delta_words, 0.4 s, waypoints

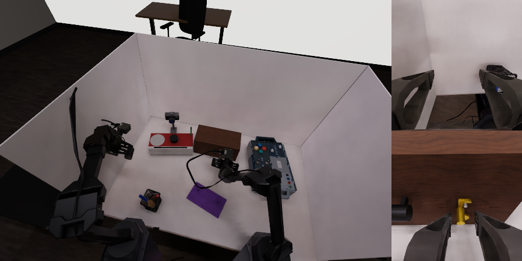R 212 919 536, 20 50 84, 97 0 -24, 27. L -329 731 422, 2 100 8, 96 0 -28, 69. Camera 987, 2 78 63, 100 -3 0

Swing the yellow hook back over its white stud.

R left 17 up 44 near 51 ccw 1 open 40 L right 0 tipaway 0 close 1
